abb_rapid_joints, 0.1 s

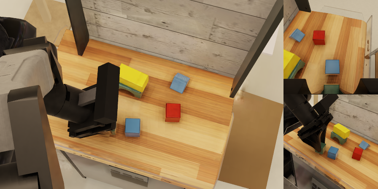R joints 29 96 47 -54 43 109, 232 29 21, 18 -68 -71, -97 -26 0, 27. Camera 40 -103 753, 35 11 -93, 30 -96 0
MoveAbsJ [28.6,96.3,47.2,-53.9,43.2,108.7], vmax, fine, tool0;
g_MoveTo 26.6;

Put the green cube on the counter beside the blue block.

MoveAbsJ [28.1,95.4,46.5,-53.7,43.4,107.8], vmax, fine, tool0;
g_MoveTo 21.2;
